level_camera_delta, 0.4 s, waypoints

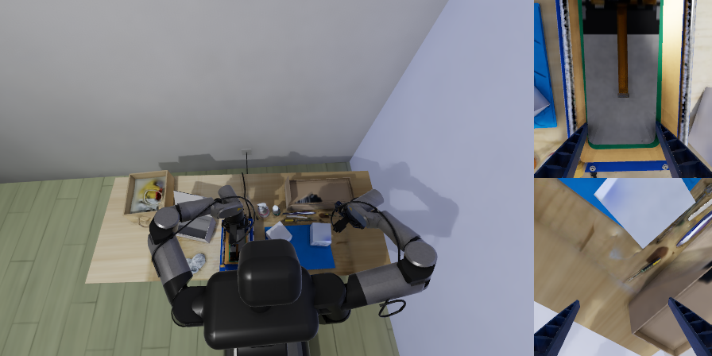R 380 1118 330, 4 100 7, -69 -3 72, 101. L -154 1173 279, 1 97 -26, -100 0 -4, 72. Camera 1299, -1 90 44, 100 1 0

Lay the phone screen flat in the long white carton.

R500500500500500500501 L499470501500500500459
